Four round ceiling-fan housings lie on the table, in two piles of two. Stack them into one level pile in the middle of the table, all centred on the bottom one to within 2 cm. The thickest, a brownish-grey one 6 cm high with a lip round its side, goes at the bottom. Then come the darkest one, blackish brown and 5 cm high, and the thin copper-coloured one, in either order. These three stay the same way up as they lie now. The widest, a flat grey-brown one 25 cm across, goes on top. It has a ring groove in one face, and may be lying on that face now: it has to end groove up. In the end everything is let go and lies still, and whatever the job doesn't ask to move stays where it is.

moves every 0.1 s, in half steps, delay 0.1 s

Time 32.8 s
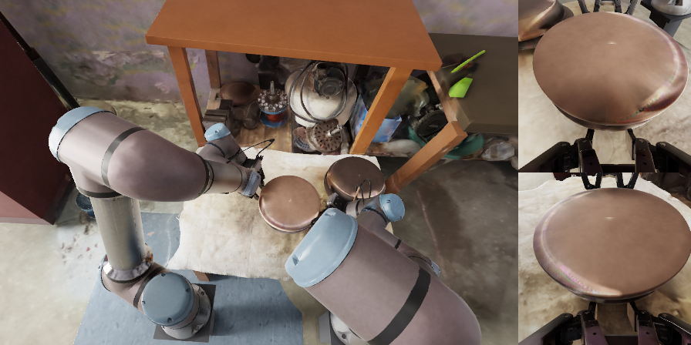C555 R554731360452584526547500588044 L505732387548584474453500412043

R500508498 L503510496
R500506498 L499510496500500500500
R503504496 L496508499
R509502495 L492506501
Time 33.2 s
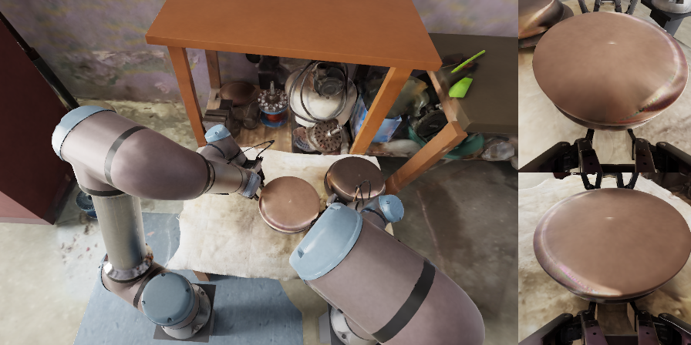C555 R554732360452584526547500588044 L505733386548584474453500412043

R519498490 L481500508
R526494485 L473496513
R534492480 L466494516
R532492482 L468492518
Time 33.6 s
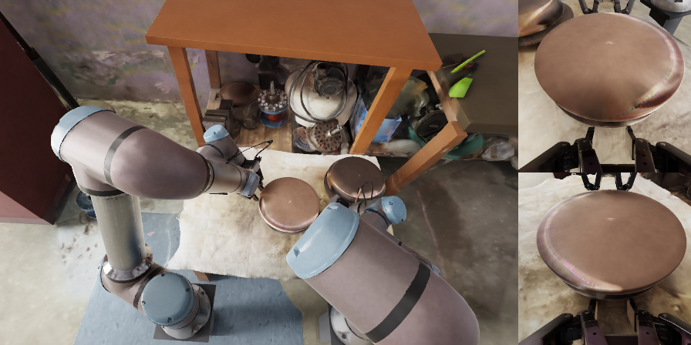C555 R555732359452584526547500588044 L503733387548584474452500412043

R527482487495500491500 L475482513505498511500
R517474492490500481500 L483474508510498519500
R511464495484500472500 L491464505514500528500
R506468497487500475500 L496470502513500525500
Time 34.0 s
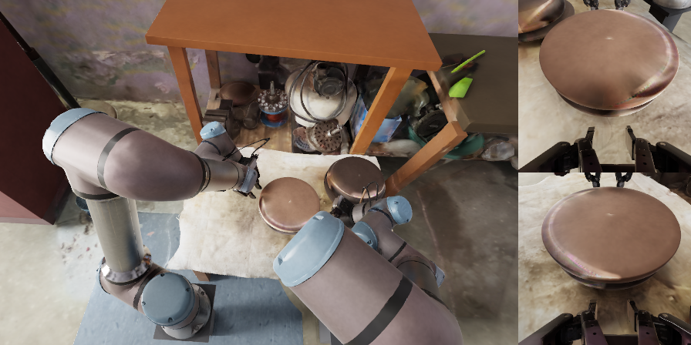C555 R559730357454586524547500588044 L499731389545586476453500412043

R504464498484500472500 L498466500514500528500
R502462498484500470500 L498462502516500530500
R502458498482500468500 L498458502518500532500
R502466500487500473500 L500466502513500527500
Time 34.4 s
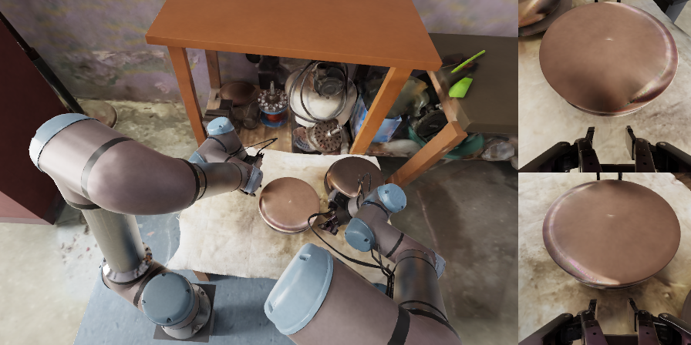C555 R559726357465592518547500588044 L499727389535592481453500412043

R502464500486500472500 L500464502516500528500
R504462499484500470500 L500462502516500530500
R504458499484500466500 L500458502518500532500
R504466499487500473500 L500466502515500526500
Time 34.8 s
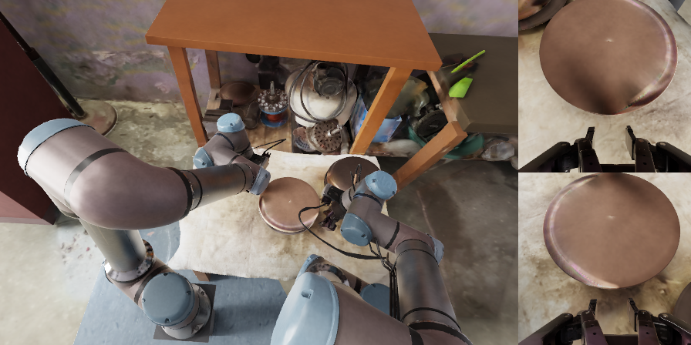C555 R559722357476596512547500588044 L499722389523596487453500412043

R502464500484500472500 L498464502516500528500
R502462500484502470500 L498462502516500528500
R502458500482502466500 L498458502518500532500
R502464500487500473500 L500464500513500527500
